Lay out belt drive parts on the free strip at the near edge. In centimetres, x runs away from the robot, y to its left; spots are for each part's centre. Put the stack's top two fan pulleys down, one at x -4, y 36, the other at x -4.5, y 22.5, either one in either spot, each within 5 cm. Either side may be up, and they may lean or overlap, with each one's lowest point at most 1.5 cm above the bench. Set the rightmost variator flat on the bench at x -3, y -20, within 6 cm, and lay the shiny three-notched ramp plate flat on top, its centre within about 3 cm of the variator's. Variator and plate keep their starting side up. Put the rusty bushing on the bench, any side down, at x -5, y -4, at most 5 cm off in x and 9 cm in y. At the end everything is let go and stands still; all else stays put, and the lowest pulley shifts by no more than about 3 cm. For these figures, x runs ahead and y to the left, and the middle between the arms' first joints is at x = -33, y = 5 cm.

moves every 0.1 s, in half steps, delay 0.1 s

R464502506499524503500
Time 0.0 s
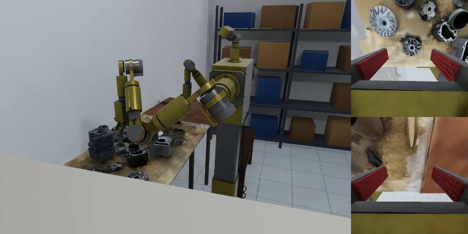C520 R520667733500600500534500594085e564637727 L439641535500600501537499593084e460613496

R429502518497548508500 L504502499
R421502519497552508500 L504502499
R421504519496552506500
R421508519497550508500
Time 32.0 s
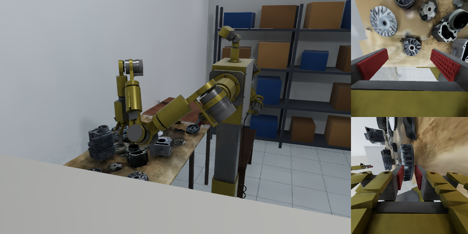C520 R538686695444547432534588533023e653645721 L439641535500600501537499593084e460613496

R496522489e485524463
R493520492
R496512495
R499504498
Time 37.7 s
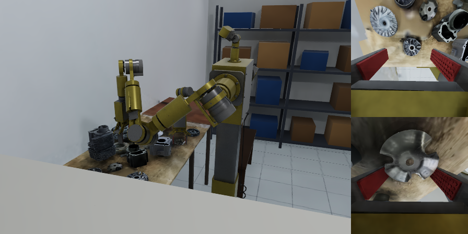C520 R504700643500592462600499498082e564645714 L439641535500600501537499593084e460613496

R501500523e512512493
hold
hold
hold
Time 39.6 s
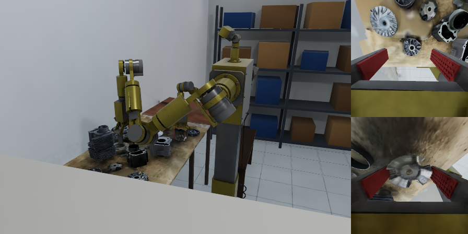C520 R508691650501593462600499501079e565644717 L439641535500600501537499593084e460613496

R559466588500480500490
R559480593500480500490e543496554
R558496595500480500490e551500551
R560508595500480500490
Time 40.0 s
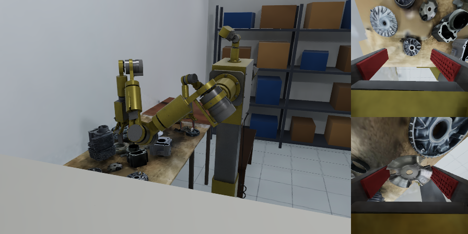C520 R522684672507592463598500520079e573642730 L439641535500600501537499593084e460613496

R547522574502486499490
R532534552502490499490
R518538527
R506538509
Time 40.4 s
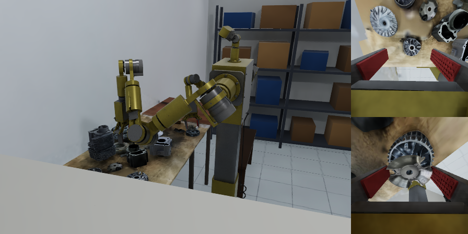C520 R529690684511593464596500528079e582642737 L439641535500600501537499593084e460613496

R503522501
R503506501
hold
hold
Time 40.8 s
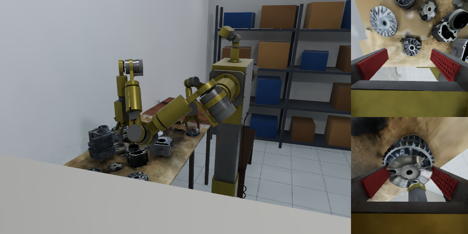C520 R530693684511593464596500528079e584643737 L439641535500600501537499593084e460613496

hold
hold
R500498500500500500514
R500496500500500500505
R500492500500500500504
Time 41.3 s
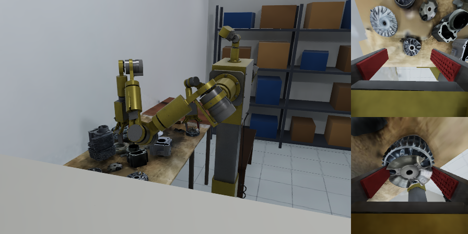C520 R529692684511593464596500528080e584643738 L439641535500600501537499593084e460613496

R500486500
R485454506
R470424510
R477450507
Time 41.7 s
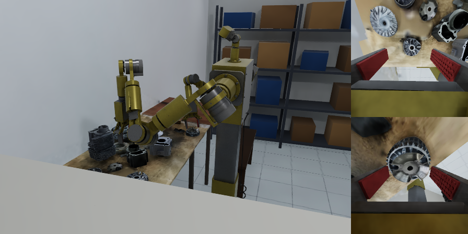C520 R527683685512593464596499529081e580640738 L439641535500600501537499593084e460613496

R492488501
hold
hold
R452490489517502504460
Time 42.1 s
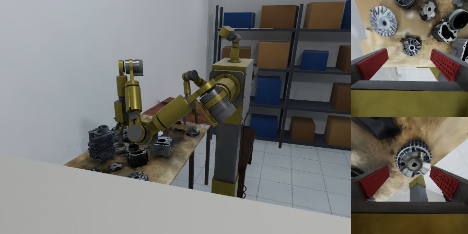C520 R525681686510593464596500528081e572636737 L439641535500600501537499593084e460613496

R402480477536502509460
R384476473539498512462
R384480480541500511482
R387486494541502511500
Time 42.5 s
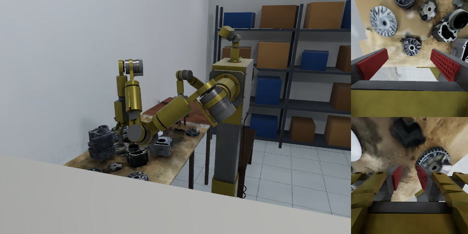C520 R503678682504600492597498526029e555628726 L439641535500600501537499593084e460613496

R389490504539500510505
R396498516538500508500e440464414
R403504526538500508500e454474413
R410510528533502508500
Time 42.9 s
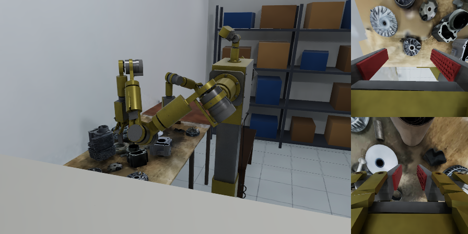C520 R480679686497597522597498524032e539617711 L439641535500600501537499593084e460613496

R412512538533502508500
R412512544535502507500
R412512544535500507500e478472403
R453506523519500505500e493494434
